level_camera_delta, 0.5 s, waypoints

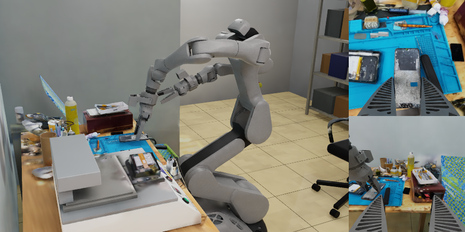R -88 636 2033, -88 35 -32, -35 0 94, 119. L -192 756 1785, -30 95 -6, -19 0 98, 67. Camera 814, 0 34 94, 100 0 0

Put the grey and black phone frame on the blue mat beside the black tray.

L547490406500570500495
